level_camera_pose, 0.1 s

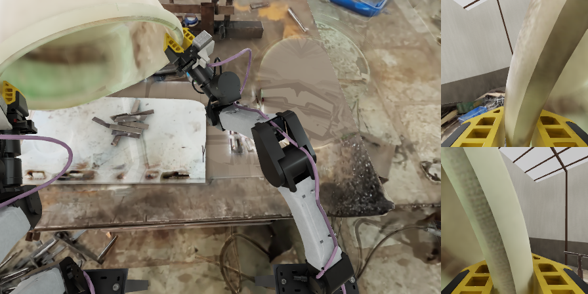R -92 406 530, -65 -59 47, 65 -13 75, 22. L -399 386 325, -19 -34 92, 93 25 28, 21. Camera 701, 6 88 48, 100 -7 0
R477601382435441547565487575022 L400596331481466592593525528021

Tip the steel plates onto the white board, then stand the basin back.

R477601382436439546566485573000 L399596331479465591592524530000
